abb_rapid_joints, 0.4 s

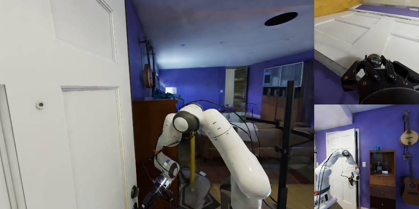R joints 1 35 -14 -134 96 107 -91, -106 488 -585, -87 31 -39, -44 -12 89, 53. Camera -611 124 108, 89 43 -14, 43 -90 -4
MoveAbsJ [1.5,34.9,-13.8,-133.7,96.2,107.3,-90.8], vmax, fine, tool0;
g_MoveTo 53.1;

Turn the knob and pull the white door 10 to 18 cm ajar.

MoveAbsJ [1.2,34.8,-13.9,-134.2,95.9,107.0,-90.6], vmax, fine, tool0;
g_MoveTo 11.9;
